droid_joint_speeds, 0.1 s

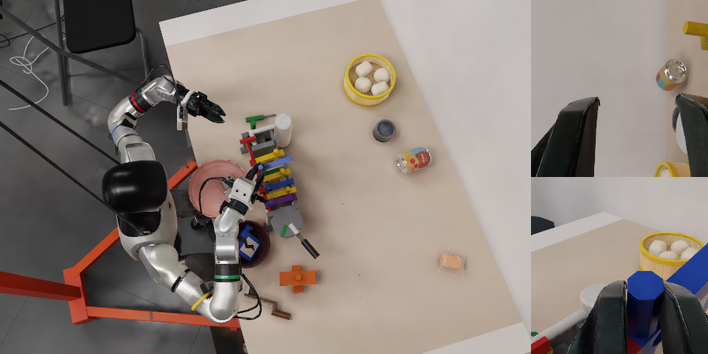R joints -82 -66 52 -38 101 10 -30, 303 30 305, 67 74 -3, 74 -67 0, 12. L joints 18 57 46 -12 -15 -49 -46, 232 217 245, 74 -67 -9, -18 -7 -98, 31. Camera 224 -340 1413, 7 29 -95, 97 -24 0

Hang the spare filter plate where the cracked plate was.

[-0.05, 0.65, -0.56, 0.45, 0.20, 0.92, -0.41, 1.00, 0.00, 0.00, 0.00, 0.00, 0.00, 0.00, 0.00, 0.63]
